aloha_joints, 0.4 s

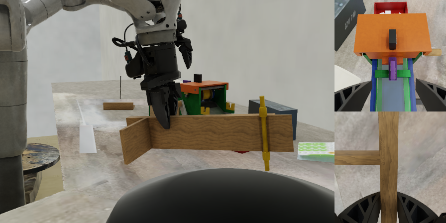R joints 89 -51 -109 -118 16 -26 45, 324 -396 135, 11 -5 -99, 74 67 5, 16. L joints -33 -65 36 -71 -82 37 -50, 537 26 213, 15 -48 -86, -95 -30 0, 64. Camera 49 -1060 294, 37 91 -19, 93 -37 0
[-0.576, -1.138, 0.620, -1.232, -1.434, 0.648, -0.881, 0.71, 1.549, -0.890, -1.906, -2.052, 0.276, -0.449, 0.783, 0.18]

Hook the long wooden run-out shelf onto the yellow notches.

[-0.576, -1.138, 0.620, -1.232, -1.434, 0.648, -0.881, 0.72, 1.592, -0.931, -1.893, -2.027, 0.330, -0.500, 0.823, 0.01]
